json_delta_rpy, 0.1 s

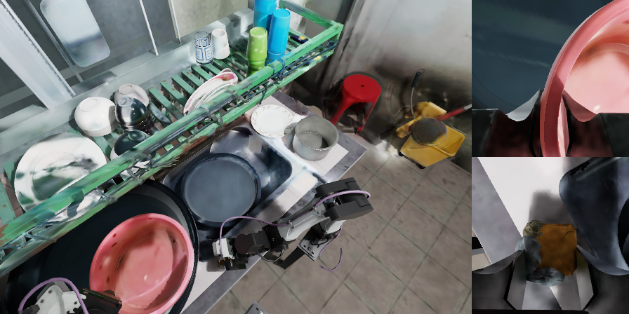R 203 100 26, 45 65 -61, 82 -57 0, 51. L 322 392 285, 75 -9 -66, 10 -97 24, 19. Camera 72 188 966, 37 -39 -84, -73 -68 0

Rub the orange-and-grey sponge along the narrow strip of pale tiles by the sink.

{"right": {"position": {"x": -0.9, "y": 6.6, "z": -0.7}, "rotation": {"roll": 0.6, "pitch": -0.5, "yaw": 0.4}, "grip": 0.11}, "left": {"grip": 0.00}}
